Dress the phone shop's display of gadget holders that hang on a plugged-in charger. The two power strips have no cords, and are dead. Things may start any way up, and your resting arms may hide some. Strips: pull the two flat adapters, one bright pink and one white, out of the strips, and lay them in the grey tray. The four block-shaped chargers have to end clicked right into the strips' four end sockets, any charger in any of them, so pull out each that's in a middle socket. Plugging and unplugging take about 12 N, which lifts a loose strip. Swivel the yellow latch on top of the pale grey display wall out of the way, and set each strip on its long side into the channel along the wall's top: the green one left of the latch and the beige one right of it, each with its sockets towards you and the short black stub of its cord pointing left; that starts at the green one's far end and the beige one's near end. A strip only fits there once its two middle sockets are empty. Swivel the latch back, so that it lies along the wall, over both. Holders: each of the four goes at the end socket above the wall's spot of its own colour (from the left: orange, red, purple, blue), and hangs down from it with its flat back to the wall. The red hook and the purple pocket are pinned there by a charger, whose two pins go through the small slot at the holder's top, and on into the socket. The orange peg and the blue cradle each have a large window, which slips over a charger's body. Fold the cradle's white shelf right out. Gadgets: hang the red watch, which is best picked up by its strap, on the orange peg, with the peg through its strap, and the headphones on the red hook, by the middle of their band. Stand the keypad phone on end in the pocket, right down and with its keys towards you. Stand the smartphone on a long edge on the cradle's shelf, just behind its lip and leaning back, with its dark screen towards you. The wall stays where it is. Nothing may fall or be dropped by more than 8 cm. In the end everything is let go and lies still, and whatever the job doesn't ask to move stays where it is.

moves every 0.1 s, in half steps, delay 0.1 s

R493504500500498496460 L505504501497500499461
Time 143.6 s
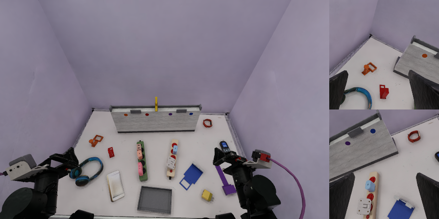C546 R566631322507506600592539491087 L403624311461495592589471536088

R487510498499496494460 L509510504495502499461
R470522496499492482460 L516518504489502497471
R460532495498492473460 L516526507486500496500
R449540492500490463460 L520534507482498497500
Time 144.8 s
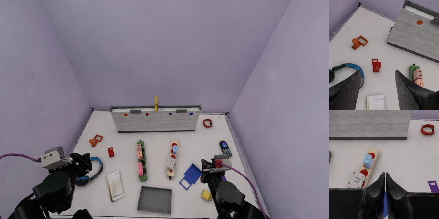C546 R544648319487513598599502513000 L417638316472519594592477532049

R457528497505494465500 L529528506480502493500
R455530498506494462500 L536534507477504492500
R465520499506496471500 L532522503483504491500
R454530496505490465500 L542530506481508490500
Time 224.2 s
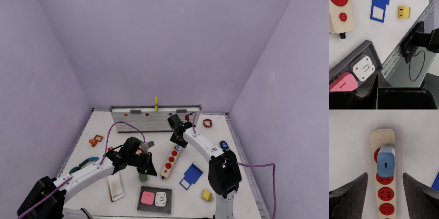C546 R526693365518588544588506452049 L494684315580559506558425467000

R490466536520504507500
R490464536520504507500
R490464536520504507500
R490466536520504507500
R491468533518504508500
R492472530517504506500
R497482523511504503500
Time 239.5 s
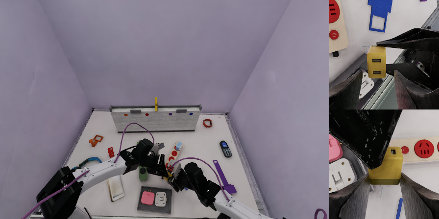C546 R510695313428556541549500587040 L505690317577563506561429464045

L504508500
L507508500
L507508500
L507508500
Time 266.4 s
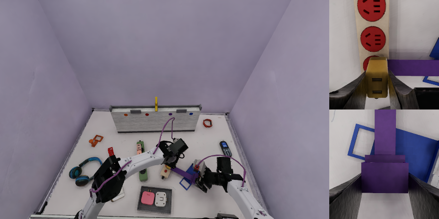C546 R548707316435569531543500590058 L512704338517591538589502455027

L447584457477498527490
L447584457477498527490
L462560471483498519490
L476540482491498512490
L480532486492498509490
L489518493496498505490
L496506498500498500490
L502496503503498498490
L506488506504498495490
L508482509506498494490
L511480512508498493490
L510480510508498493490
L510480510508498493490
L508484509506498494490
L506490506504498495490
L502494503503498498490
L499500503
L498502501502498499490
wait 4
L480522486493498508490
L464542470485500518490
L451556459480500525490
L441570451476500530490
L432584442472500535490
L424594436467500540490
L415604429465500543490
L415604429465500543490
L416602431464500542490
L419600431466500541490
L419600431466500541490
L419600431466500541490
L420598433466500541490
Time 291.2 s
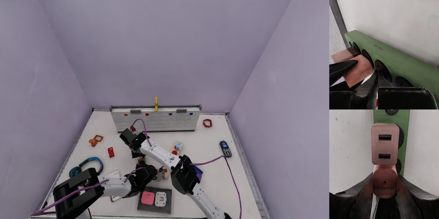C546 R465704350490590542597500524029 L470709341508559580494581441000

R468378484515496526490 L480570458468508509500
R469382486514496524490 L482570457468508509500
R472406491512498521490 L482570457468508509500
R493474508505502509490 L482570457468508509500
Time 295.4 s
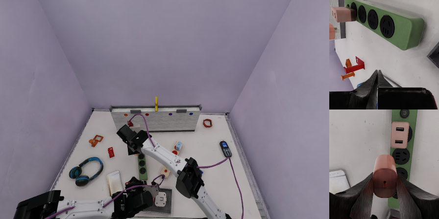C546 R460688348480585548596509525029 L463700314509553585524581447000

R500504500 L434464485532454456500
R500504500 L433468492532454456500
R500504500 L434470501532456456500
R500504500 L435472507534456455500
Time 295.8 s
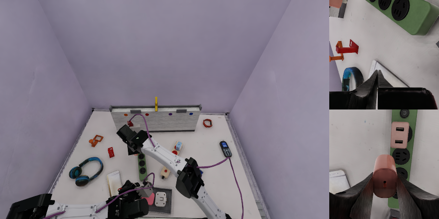C546 R460688348480585548596509525029 L456698311502546589548578459000

L438472513536458454500
R500504500 L441472513536458454500
L440472516536458454500
L440470516536456454500
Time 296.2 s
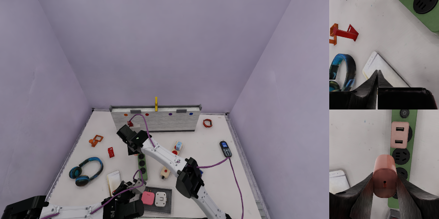C546 R460688348480585548596509525029 L449699311495540591568569474000

L438472517536458454500
L438472517535458457500
L437476523535458457500
L440478528536458458500
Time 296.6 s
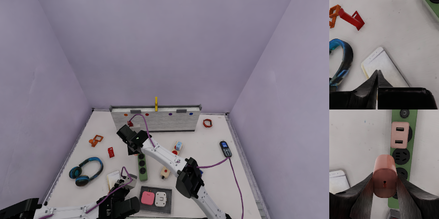C546 R460688348480585548596509525029 L442699312486535592584554492000

L441482538536460458500
L446482547537460456500
L454482561539462455500
L463482572539464455500
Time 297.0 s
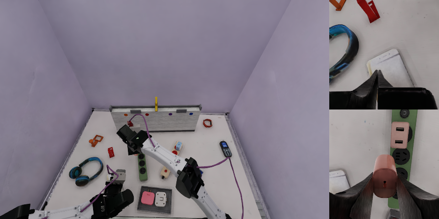C546 R460688348480585548596509525029 L432701316473531591591538514000

L473488585533472458500
L483490595532478459500
L494484586530486464500
L502480587532492468500
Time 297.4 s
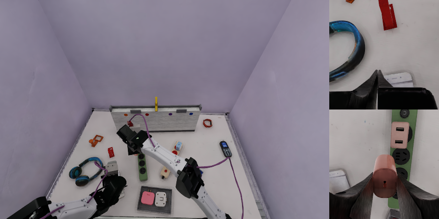C546 R460688348480585548596509525029 L424706326460530586591524534000

L505470585536494470500
L500474581532492475500
L505468573531494478500
L510456570532496479500
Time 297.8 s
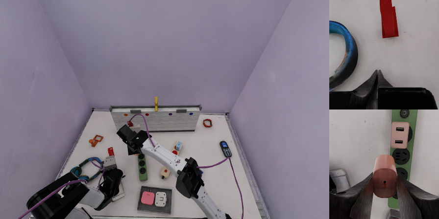C546 R460688348480585548596509525029 L422711335458532585591514539000

L507456560529496483500
L503464549524496489500
L501466541521496492500
L500468537519496493500
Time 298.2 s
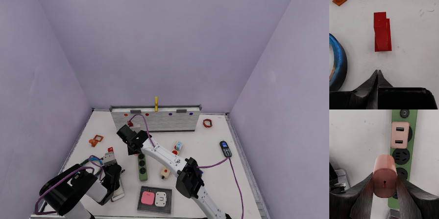C546 R460688348480585548596509525029 L422712341459530586591506541000

L499466535519496493500
L497468534519496496500
L497470534519496496500
L498470529517496497500
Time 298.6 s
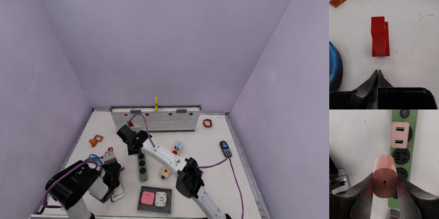C546 R460688348479585548596509525029 L421713344459530586591504541000

L500464523517496497500
L500460521518496499500
L501460518518496499500
L499460519518496499500
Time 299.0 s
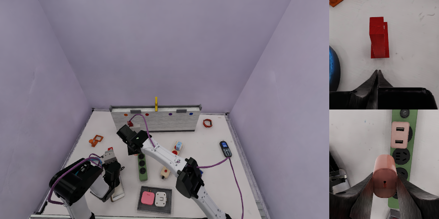C546 R460688348479585548596509525029 L421713345460530587591504541000

L498462517515496498500
L499466514513496499500
L496474509511496498500
L496478505509496499500
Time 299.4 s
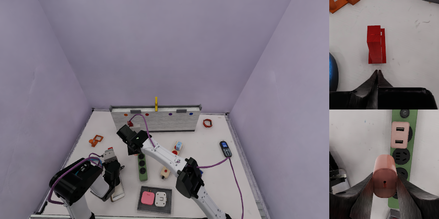C546 R460688348479585548596509525029 L422711347460527588591502541000

L497484502506496499500
L496490500
L496498498
L498502497
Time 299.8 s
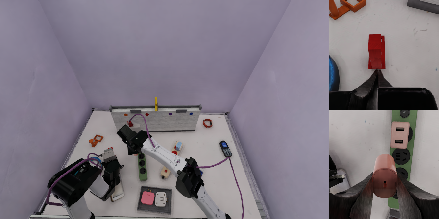C546 R460688348479585548596509525029 L421708348459523588591499542000

L499506498
L501506497
L501506497
L501506497
L501506497
L499506498
L501506497
L499504498
L499504498
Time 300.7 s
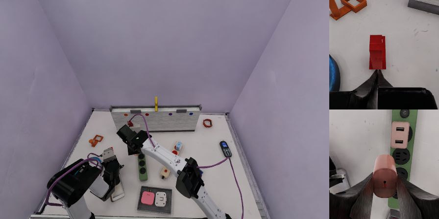C546 R460688348479585548596509525029 L421708348458523588590500543000

hold
hold
hold
L498502501500498500540
L497502502498498501540
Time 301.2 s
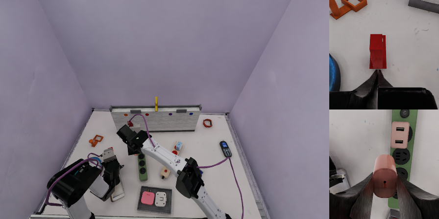C546 R460688348479585548596509525029 L421708348458524588590500543003

L497502502498498501540
L497502502500498500509
L499500503500498500505
L500498504
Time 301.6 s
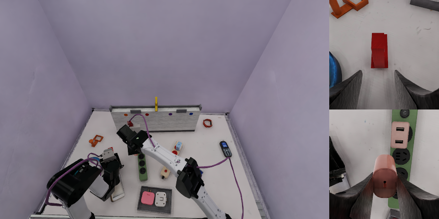C546 R460688348479585548596509525029 L420709347458524587590501543046

L495500512
L490504519
L488506523
L492512523
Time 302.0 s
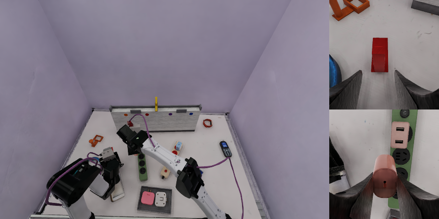C546 R460688348479585548596509525029 L419709349456524587589500545046

L500508523500506500500
L504504523503508501500
L504502523503508501500
L504502523501508502500
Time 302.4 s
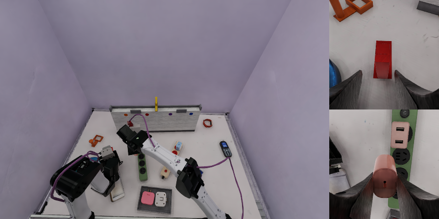C546 R460688348479585548596509525029 L417710351454525586588500547046

L504502523501508502500
L506500518501508502500
L507504512501508502500
L508502507501508502500
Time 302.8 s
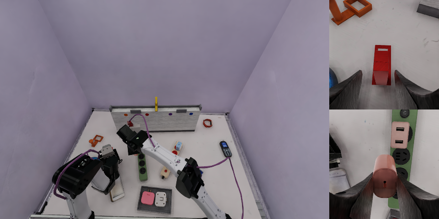C546 R460688348479585548596509525029 L416710354454524586588500547046

L508500507501508502500
L508498507501508502500
L508498507500506500500
L507500505
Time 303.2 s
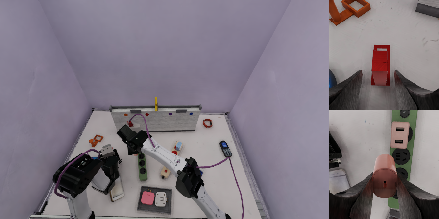C546 R460688348479585548596509525029 L417711354456524586589500546046

L504500502
hold
hold
hold
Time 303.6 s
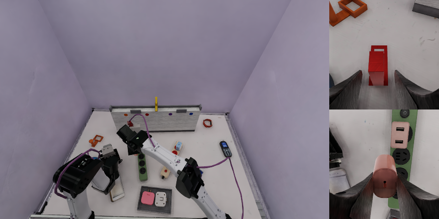C546 R460688348479585548596509525029 L417711354457524587590500544046

hold
L500500500500500500460
L500500500500500500460
L500500500500500500465
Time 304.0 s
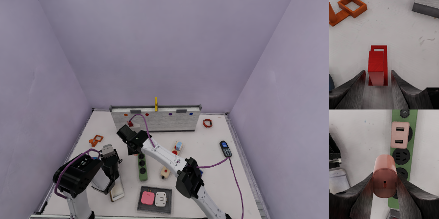C546 R460688348479585548596509525029 L417711354457524587590500544026

L500500500500500500486
L500500500500500500485
L500500500500500500485
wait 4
L501490502503500501490
L502482503506500499490
L506466510508506498490
L510452517511512496490
L519442526512526497490
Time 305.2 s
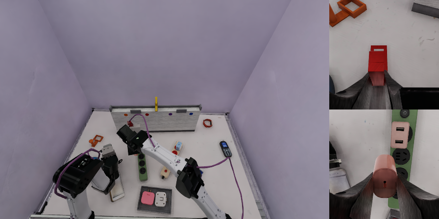C546 R460688348479585548596509525029 L418710355458524588590500543016

L527444531511536498490
L536462526505548501490
L543474519502556503490
L550480506500562504490
